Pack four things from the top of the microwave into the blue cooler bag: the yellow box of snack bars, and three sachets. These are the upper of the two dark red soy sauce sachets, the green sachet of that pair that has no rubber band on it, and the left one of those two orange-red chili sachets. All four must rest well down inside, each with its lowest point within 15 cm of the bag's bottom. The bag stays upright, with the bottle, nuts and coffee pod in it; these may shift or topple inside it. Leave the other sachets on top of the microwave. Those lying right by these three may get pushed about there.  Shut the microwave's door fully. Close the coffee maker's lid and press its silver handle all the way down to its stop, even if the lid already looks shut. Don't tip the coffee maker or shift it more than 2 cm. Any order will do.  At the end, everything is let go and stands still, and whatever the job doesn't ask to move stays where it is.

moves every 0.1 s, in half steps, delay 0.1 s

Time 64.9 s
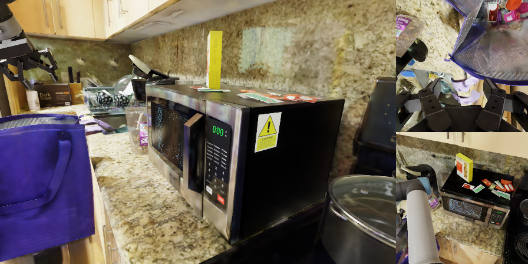C516 R380511425504574567412534468064

R617396454623492474500
R624404453621490462500
R637410449612486446500
R647418449607484433500
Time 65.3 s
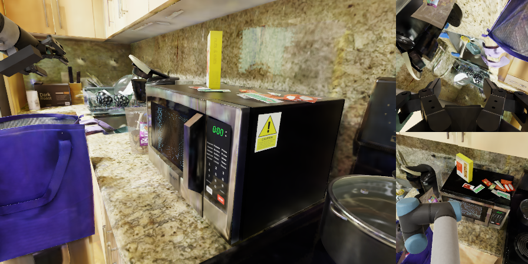C516 R395499422508530595417555489064

R663426449594482417500
R675436449585482407500
R692448450568482394500
R707458451557484385500
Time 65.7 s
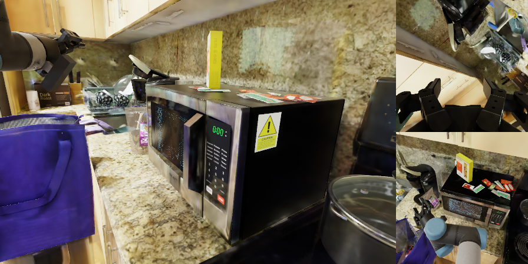C516 R413490417505493600436577508064

R719470454542484379500
R729480456528486376500
R732488459516488373500
R735490462506492371500
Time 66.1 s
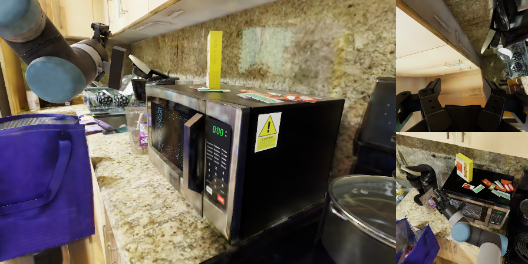C516 R442485412487473595484596525064

R734492464495494371500
R736494465487498370500
R735494467480502372500
R735494467475506374500
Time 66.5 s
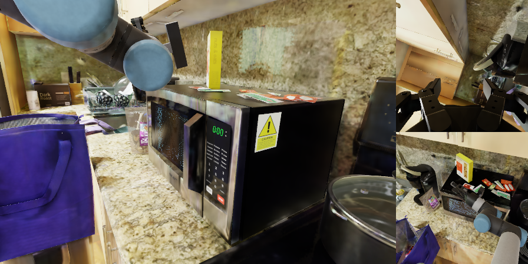C516 R470484408473486595535591524064

R721494476471508374500
R706496485471510374500
R676500506470512376500
R651504521472514377500
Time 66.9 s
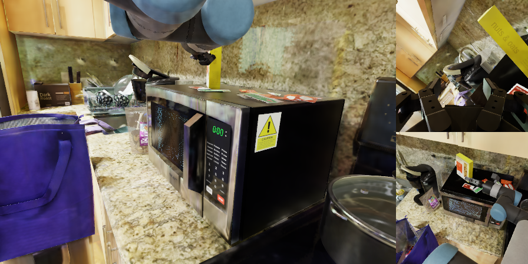C516 R495484406474512596577562513064

R617508536476514387500
R590508545480514395500
R563508547485512414500
R545506544488510428500
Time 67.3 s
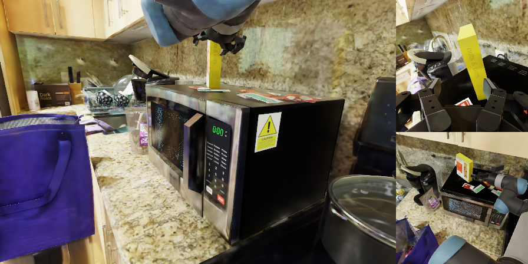C516 R509485410489530595598522504064

R528504533494508450500
R517500522496504468500
R507500514499502482500
R503498508499502491500
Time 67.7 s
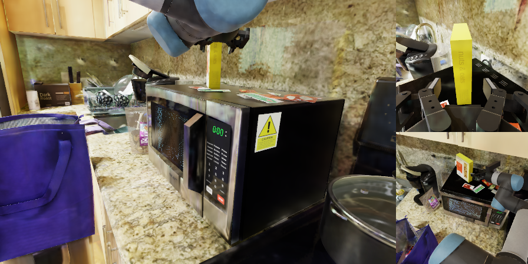C516 R512486414498534594600502501064

R500498504
R499498504
hold
hold
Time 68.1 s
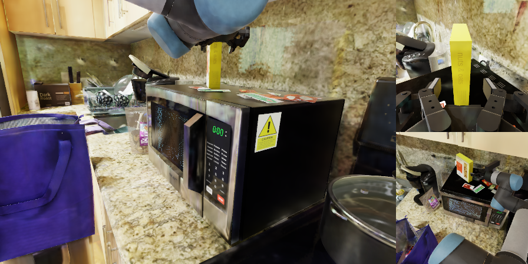C516 R513485414500534594600500500064

hold
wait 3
R499510523
R498520549500496500500
R497530578
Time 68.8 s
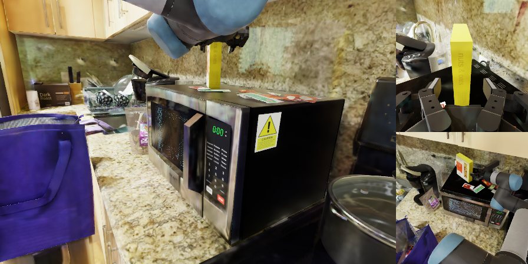C516 R512486416500534594600500500064

R497536600
R497534598
R498532592500496500500
R499522566
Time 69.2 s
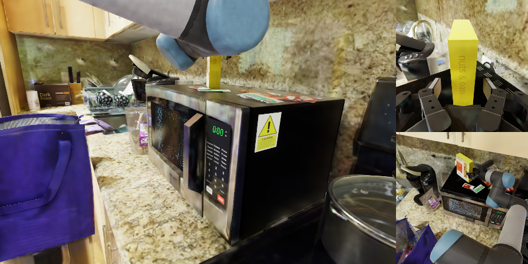C516 R512490426498534594600500502064

R500514543
R501506524
R502502512
R502498505
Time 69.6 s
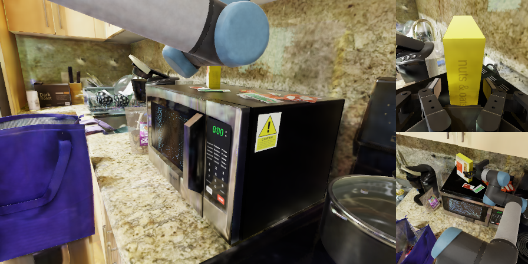C516 R511493432497535594600501503064

R503498503
hold
R502498501501500498460
R502498501500500500460
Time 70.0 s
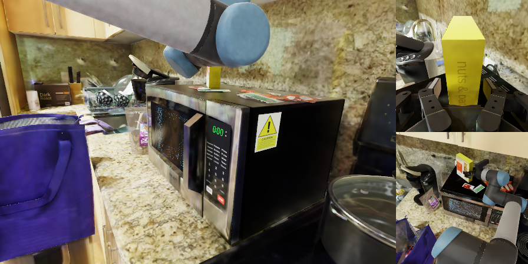C516 R512492433497534594600500503064

R500500500500500500460
hold
R500500500500500500460
R498500499500500500460
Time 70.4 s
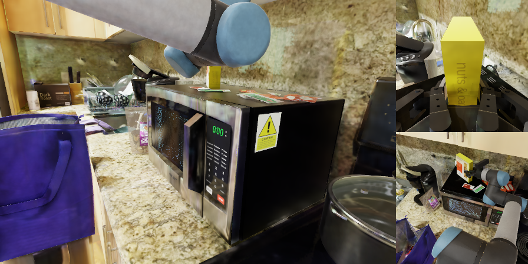C516 R512492433497534594600500503031

R498502499500500500470
R498502499500500500472
R498502499500500500472
R500502500500500500472
R500502500
R500502500
R500502500
R500502500
R499490491
R500478485
R501464477
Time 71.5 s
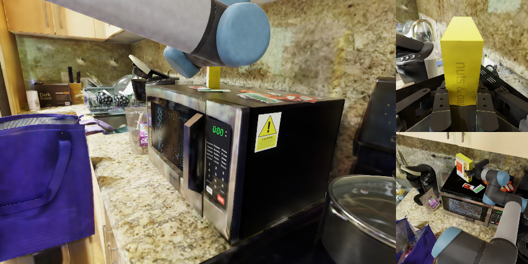C516 R512492432497534594600500503028

R501452470
R501456475
R502464479
R501474486
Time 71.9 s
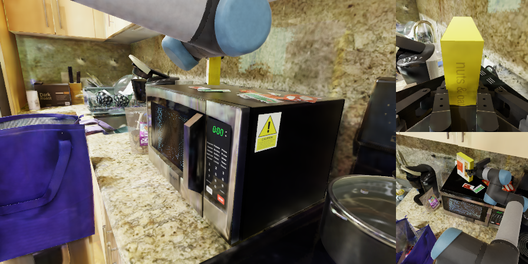C516 R512488430497535594600501503028

R502480490
R500484494
R502486494
R501488496
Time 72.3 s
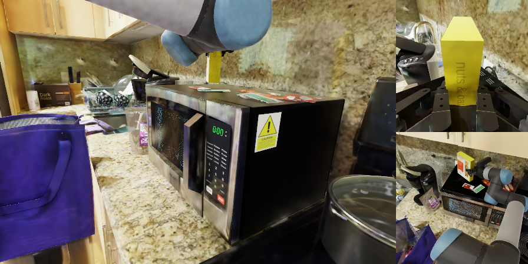C516 R512487429497535594600501503028

R501490496
R501494498
R500496500
hold
